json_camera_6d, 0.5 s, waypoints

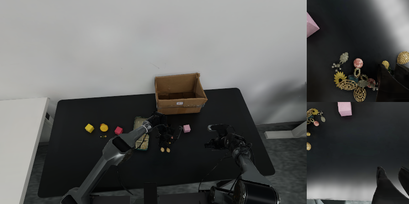R 311 217 939, -4 28 96, 99 -8 6, 26. L 85 231 1075, 25 68 69, -41 72 -56, 17. Camera 1050, 1 -55 -83
{"right": {"position": [0.311, 0.217, 0.939], "rotation": [-0.093, -0.957, 0.277, 0.995, -0.078, 0.065], "gripper": 0.026}, "left": {"position": [0.085, 0.231, 1.075], "rotation": [0.874, 0.143, -0.464, -0.414, 0.719, -0.558], "gripper": 0.017}}

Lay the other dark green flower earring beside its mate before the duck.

{"right": {"position": [0.311, 0.217, 0.938], "rotation": [-0.094, -0.956, 0.278, 0.995, -0.079, 0.064], "gripper": 0.025}, "left": {"position": [-0.113, 0.197, 1.043], "rotation": [0.937, 0.008, -0.349, -0.224, 0.781, -0.583], "gripper": 0.014}}
